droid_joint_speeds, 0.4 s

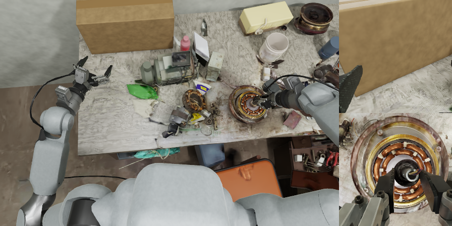R joints -81 -52 18 110 104 -16 -26, 446 -321 124, 29 24 -93, 64 -77 0, 33. L joints 77 -48 -50 -120 -45 32 12, 538 319 182, 92 -28 -26, -29 -96 0, 100. Camera 57 22 1093, 30 1 -95, 8 -100 2

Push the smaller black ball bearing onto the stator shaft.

[-0.01, 0.01, 0.00, 0.00, 0.00, 0.02, 0.02, 0.53, 0.00, 0.00, 0.00, 0.00, 0.00, 0.00, 0.00, 0.00]
